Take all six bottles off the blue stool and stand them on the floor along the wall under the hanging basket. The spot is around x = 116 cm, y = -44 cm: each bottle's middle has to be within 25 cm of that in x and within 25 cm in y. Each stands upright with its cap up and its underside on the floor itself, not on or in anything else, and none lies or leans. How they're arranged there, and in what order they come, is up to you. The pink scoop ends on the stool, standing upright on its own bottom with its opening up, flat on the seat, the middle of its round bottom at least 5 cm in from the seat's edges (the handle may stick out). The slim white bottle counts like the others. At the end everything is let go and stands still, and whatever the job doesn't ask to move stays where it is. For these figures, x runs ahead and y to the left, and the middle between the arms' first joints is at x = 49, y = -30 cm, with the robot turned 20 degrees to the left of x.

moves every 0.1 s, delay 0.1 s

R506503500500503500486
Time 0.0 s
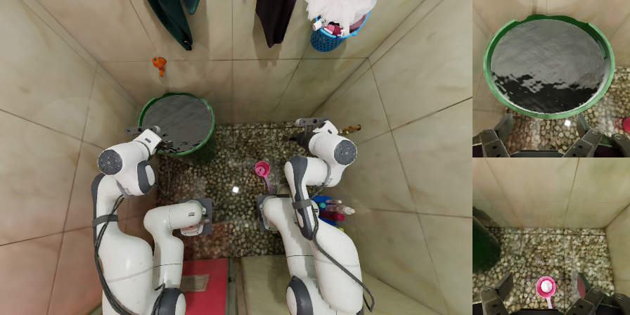C575 R579682331498586552600498506088e572641177 L413687320497588548600499508088e441641171

R511506500499506500486
R524513501499512500486
R535518501498517500500
R549526503498524500500
R559531503497529499500
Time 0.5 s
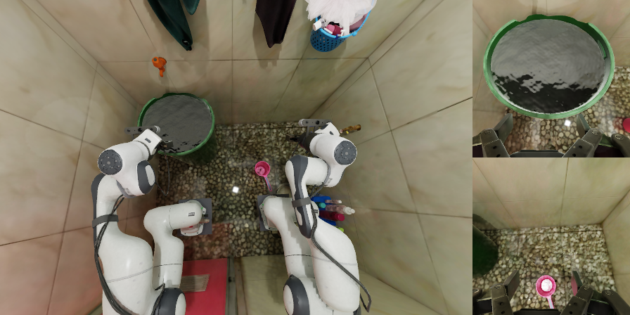C575 R584685331502586551600500497074e568640179 L413687320497588548600499508088e441641171

R565535503496532499500
R567536502495533499500
R567537499495533500500
R567537497495533500500
R566537492495532501500
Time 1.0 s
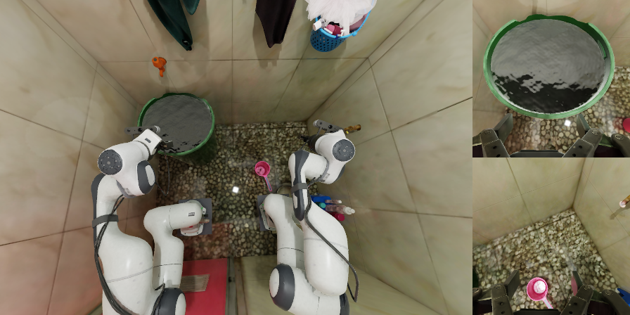C575 R606698331518588543591501460074e556633188 L413687320497588548600499508088e441641171

R565537487495532501500
R564538481495531502500
R563538476495530502500
R561537470495528503500
R560537466495527503500
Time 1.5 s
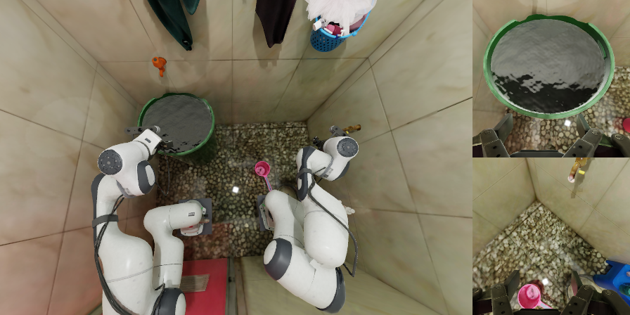C575 R629712324528592529570501428074e551623205 L413687320497588548600499508088e441641171

R558536461495526504500
R557536457496525504500
R556535452496523505500
R555534448497522506500
R552533443497520506500
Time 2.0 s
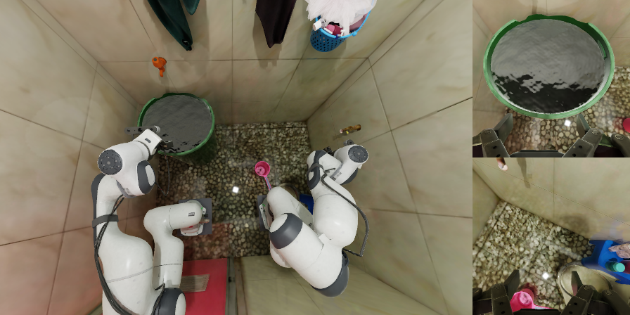C575 R649726307529595515544500410074e553617219 L413687320497588548600499508088e441641171

R551532441497519506500
R549531437497518506500
R548531435497516506500
R545530431497514505500
R544530428497512505500
